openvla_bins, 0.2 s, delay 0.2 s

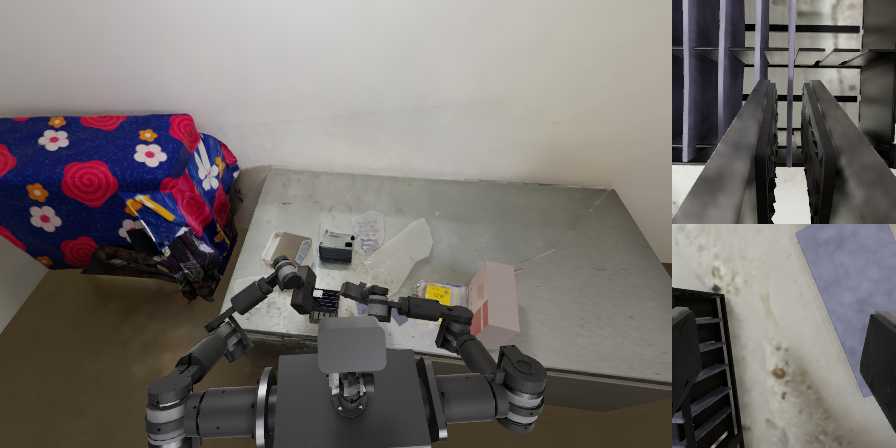R 73 297 1262, -21 29 93, 92 37 9, 59. L -78 313 1236, 33 61 72, -10 78 -62, 8. Camera 1246, 0 -62 -79

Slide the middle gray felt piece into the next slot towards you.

136 121 130 118 130 102 176 128 128 128 128 128 128 20
